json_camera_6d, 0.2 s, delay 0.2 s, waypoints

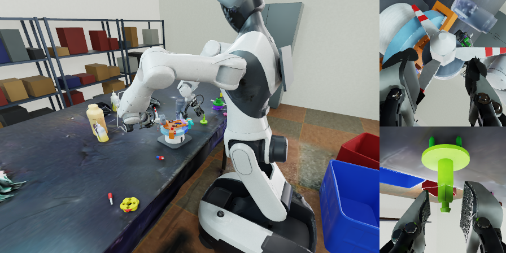R 92 -80 1440, 50 71 50, -23 -45 86, 31. L -225 -35 1122, 20 13 97, -27 -95 18, 46. Camera 684, 0 -88 -47
{"right": {"position": [0.092, -0.080, 1.440], "rotation": [-0.836, 0.545, 0.066, -0.226, -0.451, 0.863], "gripper": 0.031}, "left": {"position": [-0.225, -0.035, 1.122], "rotation": [-0.943, 0.297, 0.153, -0.268, -0.946, 0.183], "gripper": 0.046}}

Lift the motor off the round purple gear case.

{"right": {"position": [0.084, -0.088, 1.436], "rotation": [-0.841, 0.537, 0.064, -0.229, -0.461, 0.857], "gripper": 0.031}, "left": {"position": [-0.225, -0.035, 1.122], "rotation": [-0.942, 0.303, 0.142, -0.277, -0.944, 0.180], "gripper": 0.046}}
